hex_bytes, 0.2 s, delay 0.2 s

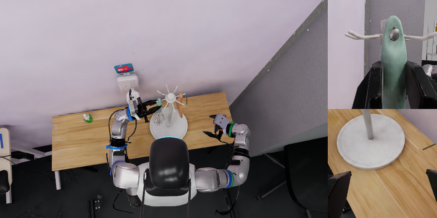R 213 1078 304, -76 56 34, 42 1 91, 80. L -24 875 333, 90 -37 24, 25 -2 -97, 19. Camera 1249, 0 94 34, 100 0 0

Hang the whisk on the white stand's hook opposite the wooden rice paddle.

8008008008008008000007FF8057FB7FE7F7803FFF
